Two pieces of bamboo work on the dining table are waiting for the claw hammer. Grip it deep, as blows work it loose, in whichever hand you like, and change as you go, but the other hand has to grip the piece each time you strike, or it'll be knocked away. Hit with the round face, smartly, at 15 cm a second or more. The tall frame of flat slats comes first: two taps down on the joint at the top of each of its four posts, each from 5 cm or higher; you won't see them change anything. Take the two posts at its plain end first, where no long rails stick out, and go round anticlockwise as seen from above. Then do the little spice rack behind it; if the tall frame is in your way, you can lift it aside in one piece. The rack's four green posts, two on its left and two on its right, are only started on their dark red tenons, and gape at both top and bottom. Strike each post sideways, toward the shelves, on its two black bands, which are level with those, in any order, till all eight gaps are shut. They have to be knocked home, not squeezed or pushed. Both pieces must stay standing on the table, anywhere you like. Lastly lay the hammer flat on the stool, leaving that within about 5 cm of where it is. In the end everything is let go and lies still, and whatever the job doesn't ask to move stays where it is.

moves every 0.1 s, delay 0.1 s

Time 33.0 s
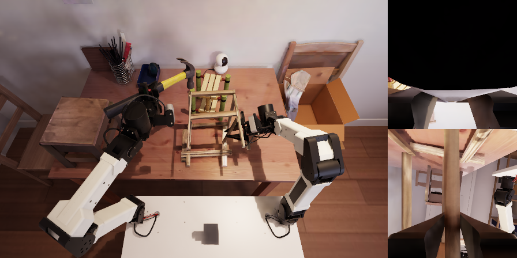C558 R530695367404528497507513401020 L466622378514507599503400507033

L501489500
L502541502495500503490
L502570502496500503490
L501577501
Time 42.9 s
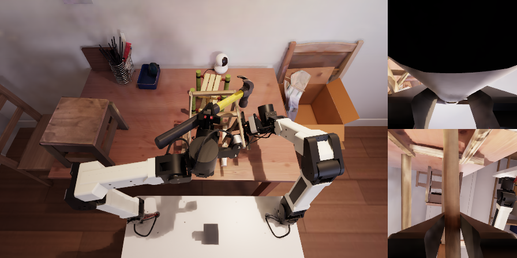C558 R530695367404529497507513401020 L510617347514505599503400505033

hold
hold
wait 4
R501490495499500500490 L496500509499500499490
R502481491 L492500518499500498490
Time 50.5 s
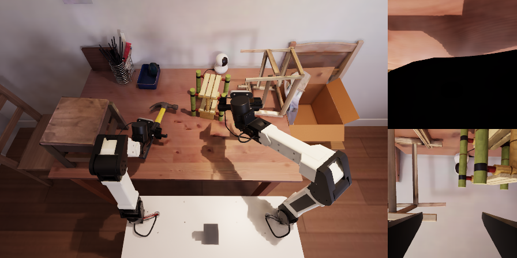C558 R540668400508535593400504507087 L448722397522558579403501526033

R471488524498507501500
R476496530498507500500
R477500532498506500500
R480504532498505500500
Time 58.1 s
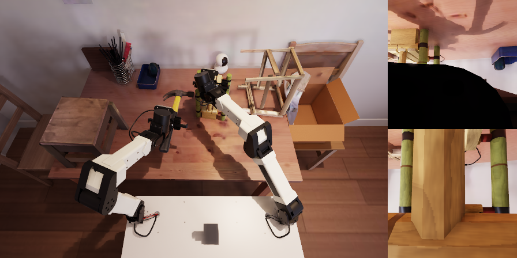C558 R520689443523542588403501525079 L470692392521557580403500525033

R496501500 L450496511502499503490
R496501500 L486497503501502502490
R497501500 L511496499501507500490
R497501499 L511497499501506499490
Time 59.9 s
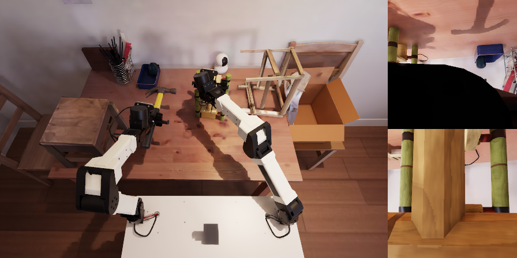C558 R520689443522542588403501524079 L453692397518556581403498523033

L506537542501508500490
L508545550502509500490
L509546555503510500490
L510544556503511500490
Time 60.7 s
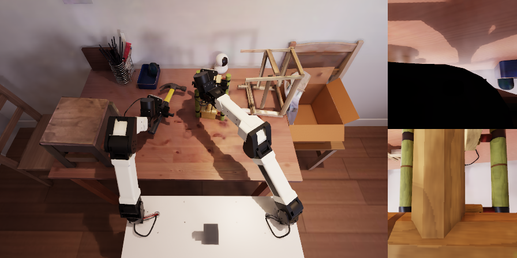C558 R520689443522542588403501524079 L458720430533554578409497540033

L556502482
L609503463
L570503476499505498490
L497500500499507496490
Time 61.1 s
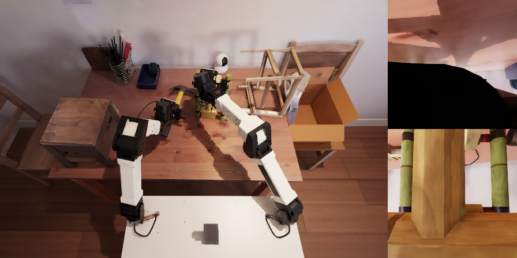C558 R521688443524542588403502525079 L476722425528554579407494537034

R492501501500497503490 L446498517500506497490
R495501500 L435499521
L460504511
L490510498497503500490
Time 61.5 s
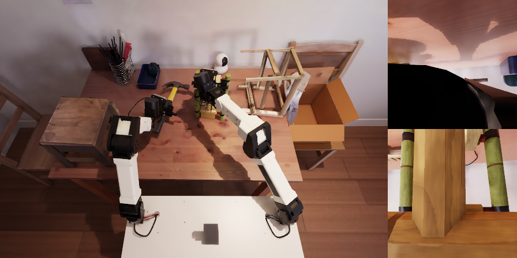C558 R519689443521542588403500523079 L460718431531551580408495539034

R502500500 L564512475496505499490
L621510458496506498490
L573505474497506497490
L492498501500505497490
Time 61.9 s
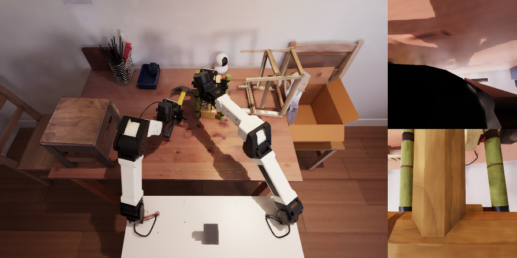C558 R521688443524542587403502526079 L479722424529554579408494538034

R490501502500496504490 L439497519500505497490
R493501501500497503490 L426497524
L455486513499500501468
L486476501498502500468
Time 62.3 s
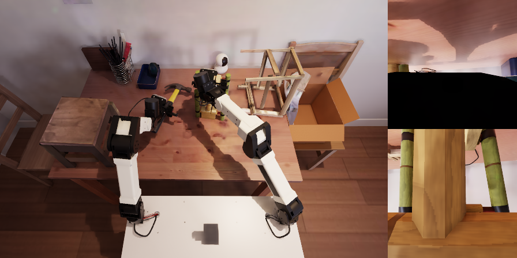C558 R519689443522542588403501524079 L460718431532552580408496539033

L509455493497505499468
L513435494499507498490
L505438497500504498490
L498452498
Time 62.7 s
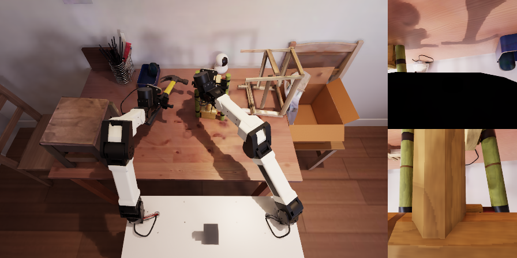C558 R519689443522542588403501524079 L460699431534551579409496542033

L496484495495500500490
L499506493493500500490
L556513476494501500490
L611508460496501499490
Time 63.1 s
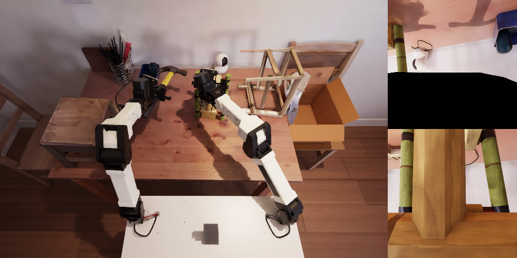C558 R519689443522542588403501524079 L460690431532552579409495540033

L570502476498504497490
L496496501500506495490
R492500500500496500490 L447498516499508496490
R494500500 L429499522
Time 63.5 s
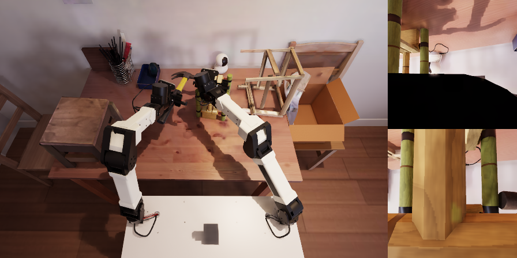C558 R521689443524542588403501526079 L474691425535553577410498543033

R496500499 L453503515
R498500499 L484508503
L511509495497505499490
L517507495497507498490
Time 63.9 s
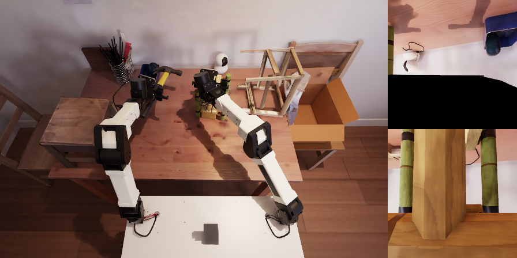C558 R520689443522542588403501524079 L455689432530552580407495538033

L509506497498504498490
L501506498
L498505499
L499504499
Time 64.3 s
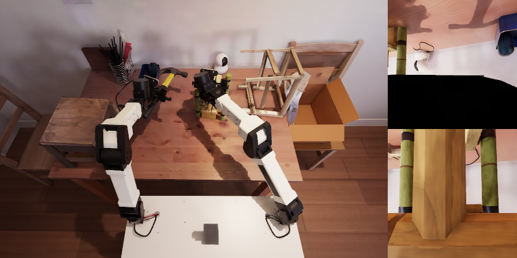C558 R520689443522542588403501524079 L459690431535552578410497543033

L501503499
L502502499
hold
hold
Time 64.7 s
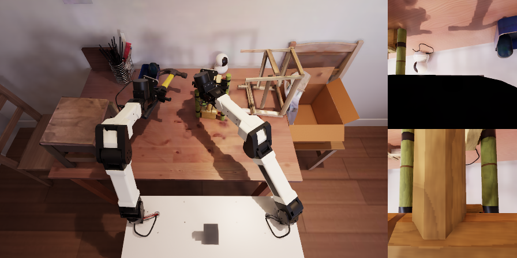C558 R520689443522542588403501524079 L459691431535553577409497542033

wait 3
R500501500500500500514
R500500500500500500508
R500500500500500500506
R503501501
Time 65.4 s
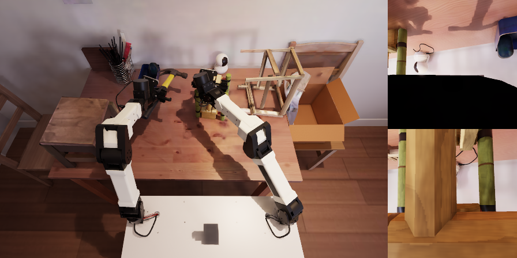C558 R519688442521542588403500524086 L459691431535553577410497542033

R504492499
R503482496499499498500
R502470492500498499484 L502492498502501502490
R501462488500497500484 L504484496504503505490
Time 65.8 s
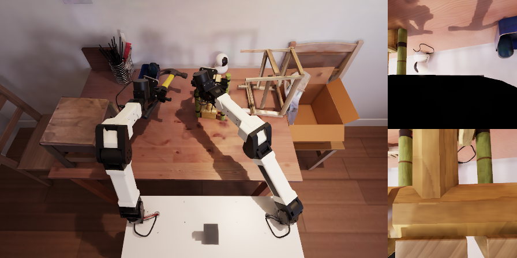C558 R518684441520542588402499522082 L459691430535553577410497543033

R502454478502498508491 L506468490508505509490
R508453471502499514500 L508453486512506513490
R512452463503500521500 L510442482515507516490
R514454457504501525500 L511440479517508518490
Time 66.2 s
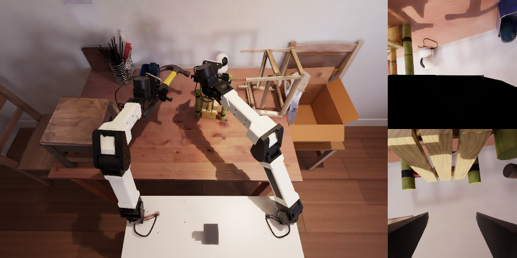C558 R517667432510542590402487517070 L462680426535549580414484548033

R515458452505501530500 L513444475517508520490
R515461450506501533500 L513447473517507521490
R512464455506501536500 L515450471517507522490
R509466460506501537500 L516452470517507523490
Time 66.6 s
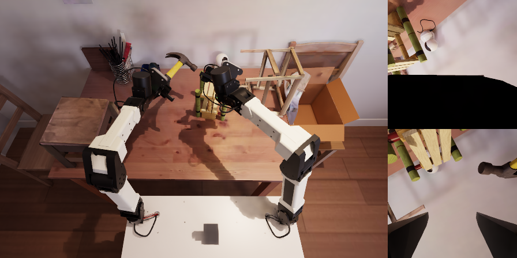C558 R521650412494537593415450514070 L469659417536539585428454551033

R506469467506500537500 L518457471518506522490
R504469472506500537500 L518461473518506521490
R503468474506500538500 L520465476518505521490
R503468474505499538500 L521467478518505521490
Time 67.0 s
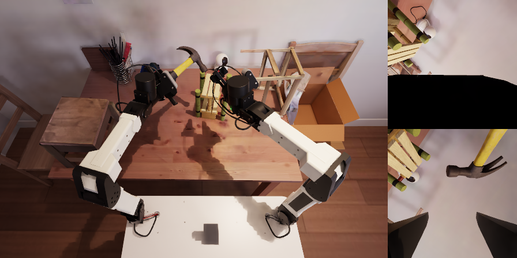C558 R521638398478523595447415508070 L478644406538529588450426546033

R504469475504498535500 L525470479519505520490
R506472476503497533500 L527471479519505519490
R506480482502497525500 L530472479520505518490
R506485488501498518500 L530472478521504518490
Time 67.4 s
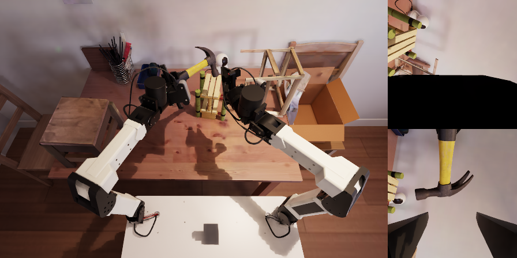C558 R521627388468505594488401501070 L490635397543520588477408533033

R505493495501500509500 L528472477521503517490
R504498499500501503500 L525472476520502515490
R504500502 L516475481516500511490
R505501502 L509479486513499507490
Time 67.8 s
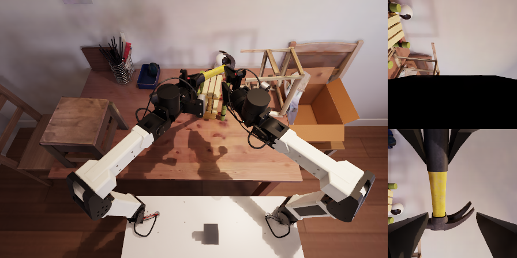C558 R522624386465500594501400500070 L504629387550511586501401512033

R505501502 L498485494508496503490
R505501502 L493488500505495499490
R504501502 L491490502503495498490
R503501501 L492491502502496497490
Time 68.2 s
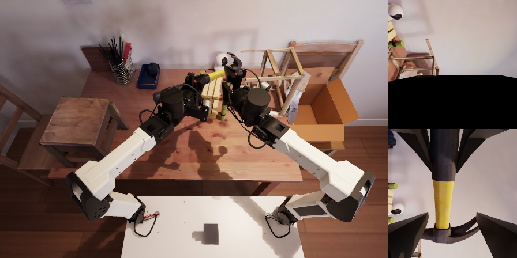C558 R522624386465500594501400501070 L507626384551507586508400504033

L493491501502496497490
L493491501502496497490
L494492501502497497490
L496494500501498498490
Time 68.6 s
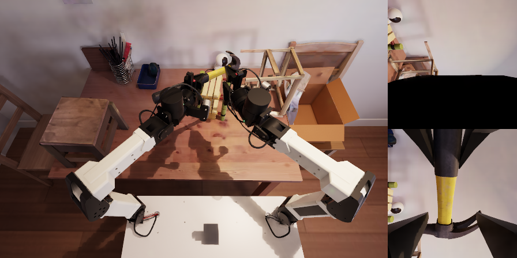C558 R522624386466500594500400500070 L506625385549506587507400502033

L498498500
hold
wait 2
L502501494500500499490
L504501488
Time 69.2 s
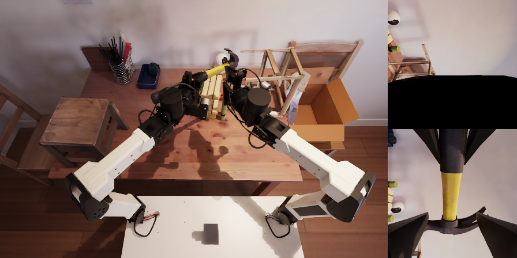C558 R523624386466500594500400500070 L505624385547504588505400502033

L506500482500500497490
L508499478500500496490
L506498480500500497490
L504498484501499497490
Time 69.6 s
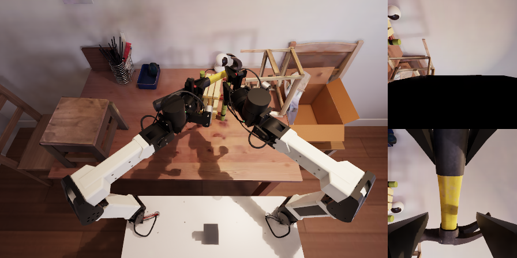C558 R523624386466500594500400500070 L508624377548503588503400502033

L501500492
L498500499
R500500500500500500460 L498500502
R500500500500500500460
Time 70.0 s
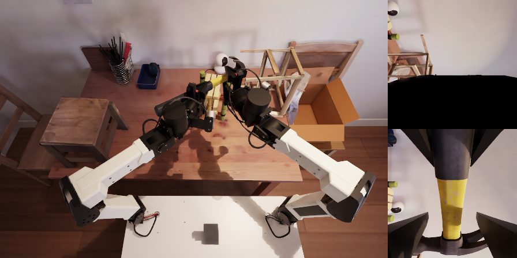C558 R523624386466500594500400500063 L509624374548502588501400502033

R500500500500500500460
R500500500500500500463
R500499500500500500474
R500499500500500500474
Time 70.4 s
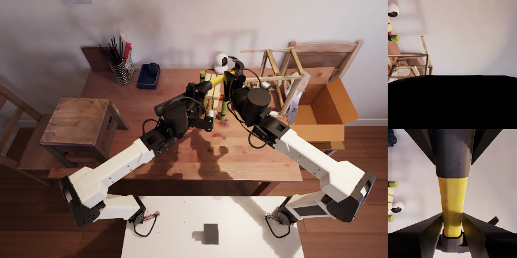C558 R523624386466501594500400501027 L508624374547502588501400501033

R500499500500500500474
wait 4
L500501500500500500522
L500501500500500500522
L500502500499500501518
L500508500498500504500
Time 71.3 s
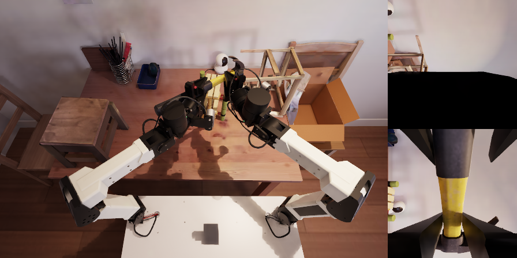C558 R523624386466501594500400502027 L508622374547498588497400499053

R499498499 L501509500498500504500
R500498500 L501508500498500504500
R500497500 L501507500498500504500
R500496500 L500508503498497503500
